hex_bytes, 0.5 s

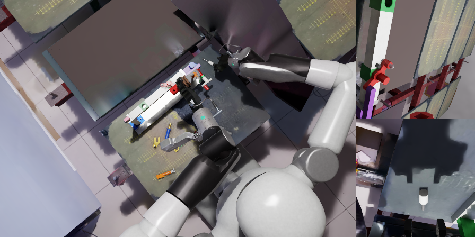R 174 1260 347, -34 92 22, -53 1 -85, 28. L 20 952 188, -35 54 77, -57 -77 28, 38. Camera 1302, 0 100 8, 100 0 0

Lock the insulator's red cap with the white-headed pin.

81581D9ED80D7F67DC9CC800800800800800800998
